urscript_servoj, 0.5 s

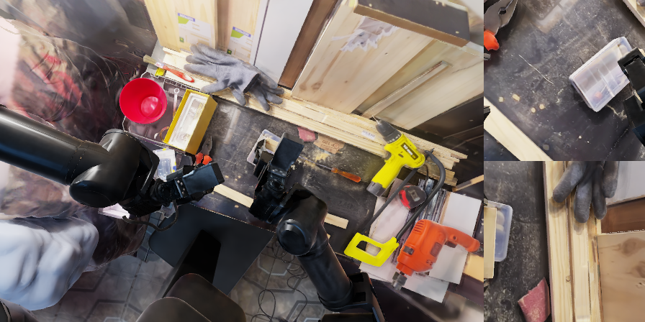R joints -26 -14 62 -101 -79 37 -70, 384 85 73, 58 19 -80, 26 -96 -4, 64. L joints -47 81 -97 -148 88 29 48, 200 187 97, 35 -22 -91, -52 -85 1, 41. Camera 291 137 718, 1 0 -100, 61 -79 1
servoj([-0.4535, -0.2358, 1.0844, -1.7683, -1.3749, 0.6465, -1.2301]) # right
rq_move(102) # right
servoj([-0.8208, 1.4152, -1.6920, -2.5745, 1.5368, 0.5090, 0.8420]) # left
rq_move(156) # left

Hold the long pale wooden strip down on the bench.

servoj([-0.4168, -0.2062, 1.1225, -1.7296, -1.3150, 0.5959, -1.2101]) # right
rq_move(127) # right
servoj([-0.7882, 1.5398, -1.7327, -2.6418, 1.3403, 0.5374, 0.6940]) # left
rq_move(137) # left
